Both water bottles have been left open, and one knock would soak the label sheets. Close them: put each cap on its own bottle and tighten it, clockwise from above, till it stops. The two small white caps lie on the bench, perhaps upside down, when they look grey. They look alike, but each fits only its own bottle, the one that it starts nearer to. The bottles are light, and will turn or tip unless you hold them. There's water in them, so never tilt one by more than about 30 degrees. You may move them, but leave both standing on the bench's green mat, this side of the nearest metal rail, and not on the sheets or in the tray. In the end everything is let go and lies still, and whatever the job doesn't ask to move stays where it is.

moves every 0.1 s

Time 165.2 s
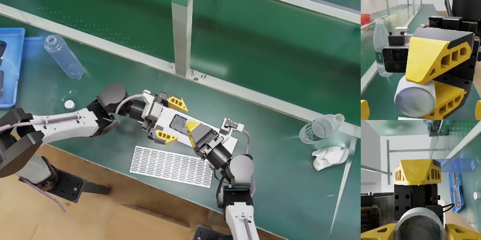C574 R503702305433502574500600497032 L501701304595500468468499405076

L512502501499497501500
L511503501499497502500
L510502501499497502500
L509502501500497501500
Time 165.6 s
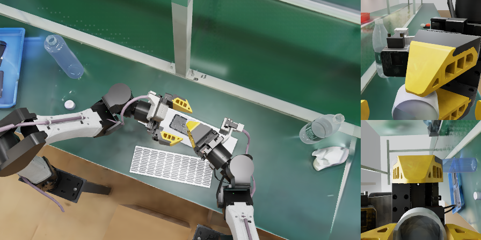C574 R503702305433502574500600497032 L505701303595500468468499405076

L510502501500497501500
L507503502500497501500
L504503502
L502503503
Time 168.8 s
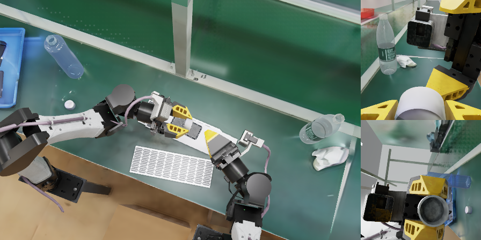C574 R518699297443498582512599510093 L506703304596503472472495404032

R551517475518519472500 L479493501485495508490
R553519479516520468500 L480486499477491512490
R556520481514522467500 L481485500470487516490
R558519484510522466500 L482484501466484518490
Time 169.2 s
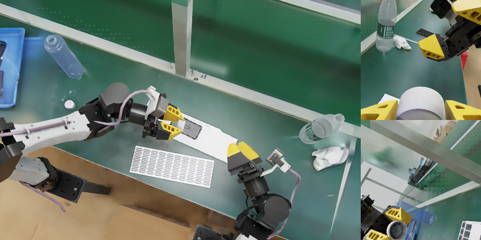C574 R538701291465496594546587520093 L500702303596516478484467407032

R559520486507521466500 L484481501465482517490
R561519489503519466500 L487476501465480516490
R563519492500517468500 L489471501466478515490
R564514496499513468500 L489469501467476515490
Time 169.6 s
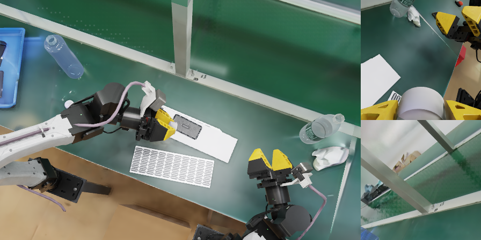C574 R561707288488502599573568508093 L495701302593535487515435426032

R565507499499511467500 L489470502467474515490
R564506502499507467500 L489471503469472515490
R564505504499504467500 L488472504470471516490
R564506507499502467500 L488472504472469516490
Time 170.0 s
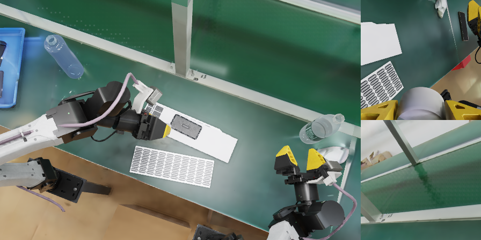C574 R584709290498506600590543499093 L490696300583556495549424459032

R564506508500500467500 L489472504473468517490
R557506508500499468500 L490476504475467518490
R551506507500498471500 L491483506477465520490
R536505504501498477500 L490485506480463521490
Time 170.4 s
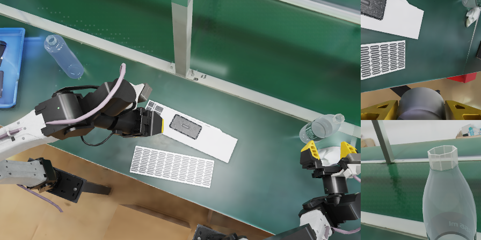C574 R602711294499506600599517500093 L485690298568573500573432491032

R526505502500498484500 L490484506483462522490
R513506498500499491500 L491484506487463519490
R507503496500500495500 L493486507491464517490
R503505495 L495490507495471512490
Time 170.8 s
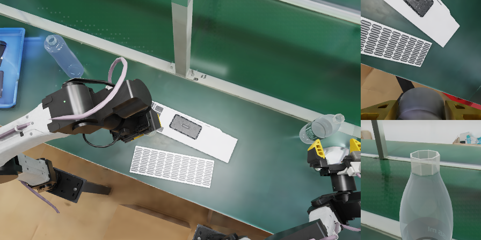C574 R607711296498505600600502502093 L480685297541591506586459530032

R503504495 L498493508498477508490
R503505495 L499496507499485504490
R503505495 L500498506500490501490
R502504496 L500500504500494500490
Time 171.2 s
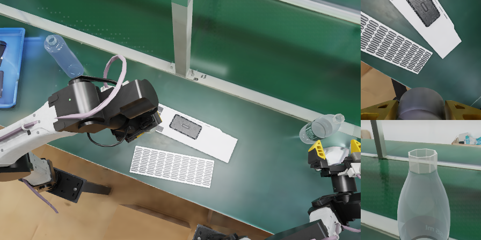C574 R608711295499505600600501501093 L480684298535593510583464542032

R501503498 L499501502500496500490
R500503499 L499501502500496500490
R500503499 L499501502500497500490
R499502499
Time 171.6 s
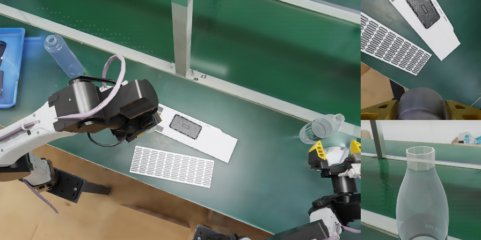C574 R608712295499505600600502501093 L480684298535593511582464544032

hold
hold
hold
hold
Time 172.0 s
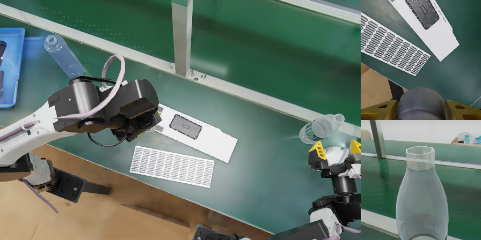C574 R608712295499505600600502501093 L480684299535593511582464545032

hold
hold
hold
hold
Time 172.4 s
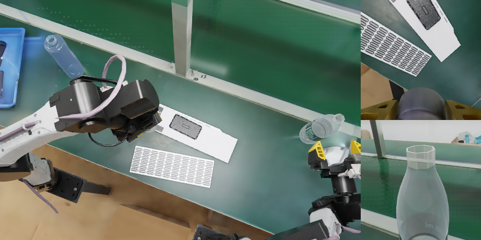C574 R608712295499506600600502501093 L480684299535593511582464545032

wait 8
R500504504
R500510508501500500500
R500521517502500501500
R500535524502500504500
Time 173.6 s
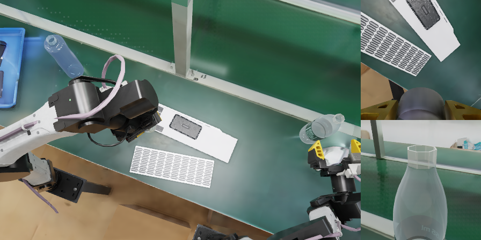C574 R608714297498502600600496502093 L480684299535593511582464545032

R498534523500500507500
R500532524500502507500
R502527526502503504500
R502525529501503504500
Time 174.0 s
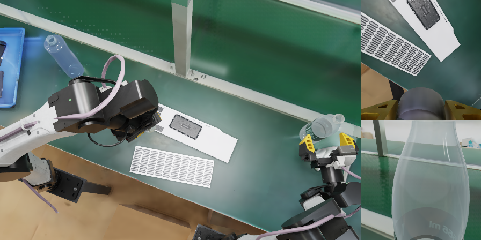C574 R606725304496501600600500504093 L480684299535593511582464545032

R504521530500503505500
R508507525501503501500
R509501520502503500500
R508500513501503500500
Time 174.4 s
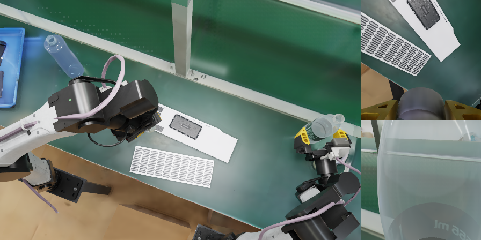C574 R606729309497502600600503503093 L480684299535593511582464545032

R507499510
R506499509
R506499508
R505499508501501500495
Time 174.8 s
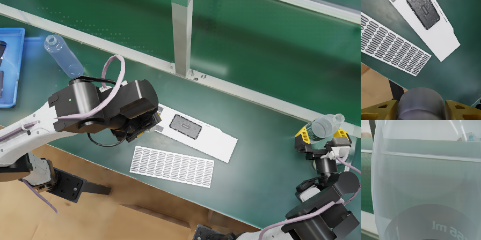C574 R606729310498502600600502502093 L480684299535593511582464545032

R505499508501501500495
R504500506501501500490
R502500503500501500490
R501500501500501500490
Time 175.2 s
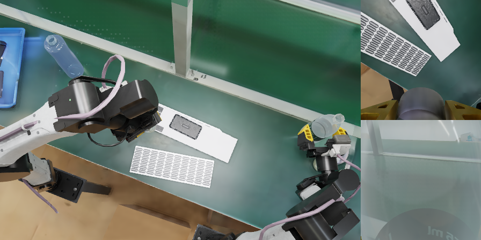C574 R607729312499501600600503501079 L480684299535593511582464545032

R501499501501500500490
R500499501501500500490
R500499500500500500490
R499500500500500500490
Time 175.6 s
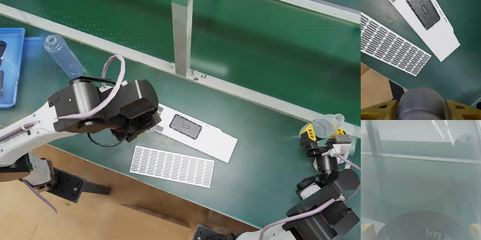C574 R608729312499501600600503501064 L480684299535593511582464545032

R499500500500500500490
R499500500500499500490
R499500500500499500495
R499500500500499500495
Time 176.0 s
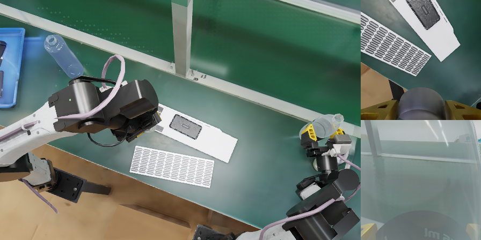C574 R608729312499501600600503501062 L480684299535593511582464545032

R499496500500499500495
R499492500500500500505
R498482500
R497473499
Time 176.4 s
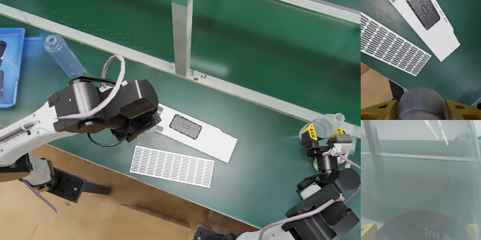C574 R608729312500503600600505500062 L480684299535593511582464545032

R486466498501498497500
R477461498503497493500
R464467497503496491500
R457478496503495492500
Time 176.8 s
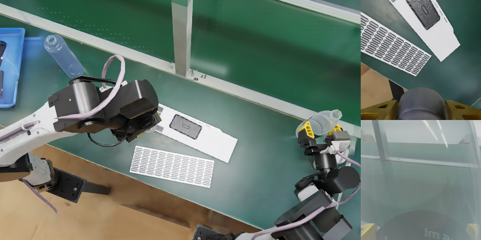C574 R600721312496502600600504504062 L480684299535593511582464545032

R459487495502496492500
R460489495502496491500
R459487494503497490500
R458485495504497489500
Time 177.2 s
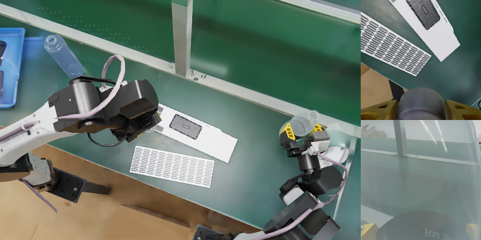C574 R586721311489503599599501511062 L480684299535593511582464545032

R458487495504497489500
R459489495504497490500
R460489494504498490500
R460489494504498490500
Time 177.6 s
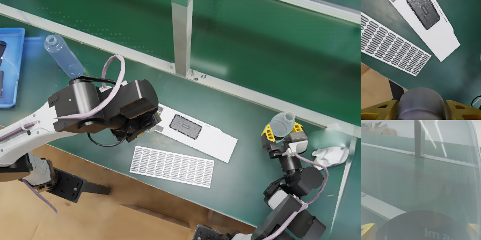C574 R571721311483503599598496517062 L480684299535593511582464545032

R460489494504498490500
R461490495504498490500
R461491494504499490500
R461491494504499490500
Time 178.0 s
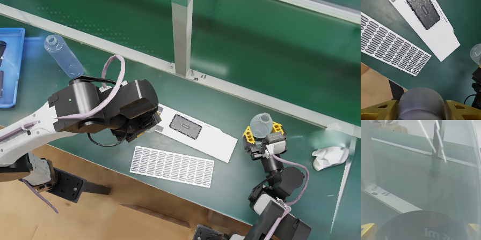C574 R555721310477504597597491523062 L480684299535593511582464545032

R463491494505499490500
R464491495505499490500
R463493495504500491500
R464492495504500491500
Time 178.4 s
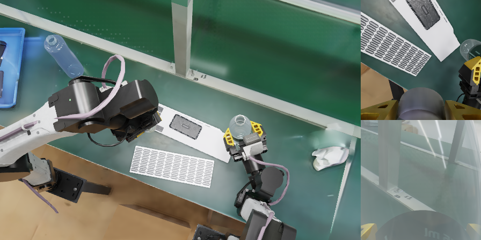C574 R540720309471504596594484529062 L480684299535593511582464545032

R465494495504500491500
R466496495504501491500
R467497495503501492500
R468496495503501492500
